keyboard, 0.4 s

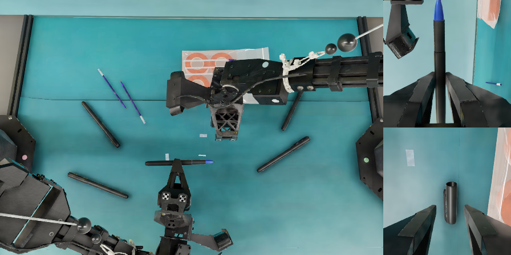R 68 765 269, -2 100 2, -2 -2 100, 26. L -25 698 137, 13 -1 99, -3 100 2, 8. Camera 801, 0 95 30, 100 0 0

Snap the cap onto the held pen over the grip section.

L> x8
